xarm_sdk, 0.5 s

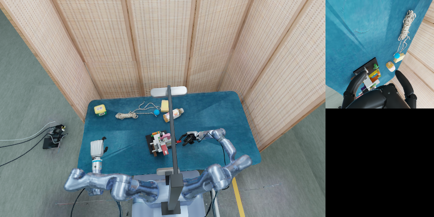R 341 -122 124, -23 97 0, 69 16 -71, 88, tips -41 82 131, -51 153 137, -52 87 95, -55 85 65, -70 83 53. L 332 409 206, 53 -50 -69, 82 7 57, 51, tips 25 94 124, 45 132 141, 38 76 82, 48 74 63, 62 70 51. Camera -181 36 1406, 54 -2 -84, -6 -100 -1
right.set_servo_cartesian([340.9, -121.8, 124.4, -89.8, -45.1, 13.1])
right.set_gripper_position(796)
right.move_thumb(-41.5, 82.2, 131.5)
right.move_index(-51.0, 152.6, 136.6)
right.move_middle(-52.4, 86.8, 94.9)
right.move_ring(-55.1, 84.6, 64.8)
right.move_little(-70.4, 82.7, 53.1)
left.set_servo_cartesian([332.3, 408.8, 206.1, 140.2, 26.3, 74.9])
left.set_gripper_position(454)
left.move_thumb(24.6, 94.3, 124.2)
left.move_index(44.9, 132.1, 140.5)
left.move_middle(38.2, 75.8, 82.4)
left.move_ring(48.3, 74.5, 63.2)
left.move_little(62.4, 70.3, 51.2)

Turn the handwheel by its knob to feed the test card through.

right.set_servo_cartesian([330.6, -123.7, 97.2, -89.8, -45.0, 13.1])
right.set_gripper_position(850)
right.move_thumb(-41.2, 82.9, 130.9)
right.move_index(-51.1, 152.6, 136.6)
left.set_servo_cartesian([332.4, 408.8, 206.2, 140.2, 26.2, 74.9])
left.set_gripper_position(466)
left.move_thumb(24.5, 94.5, 123.8)
left.move_index(44.9, 131.5, 140.5)
left.move_little(62.3, 70.3, 51.1)
